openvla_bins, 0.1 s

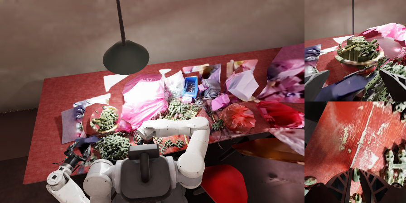R -33 299 1256, -1 54 84, -71 -60 38, 11. L -450 286 1130, 31 -62 72, 94 28 -17, 80. Camera 1260, 0 -53 -85

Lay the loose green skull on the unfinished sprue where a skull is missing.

128 128 128 128 128 128 13 128 128 128 128 128 128 255
